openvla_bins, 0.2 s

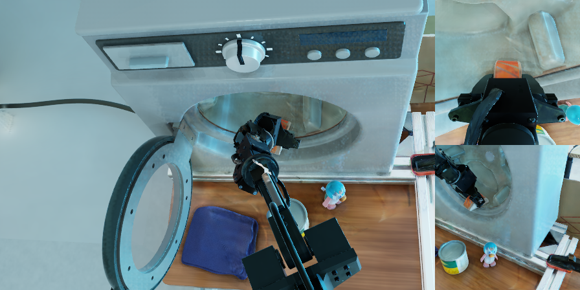R 99 -19 888, 31 -15 94, 93 25 -27, 35. Camera 939, -23 -37 -90

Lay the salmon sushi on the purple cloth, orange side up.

124 128 119 128 128 127 159
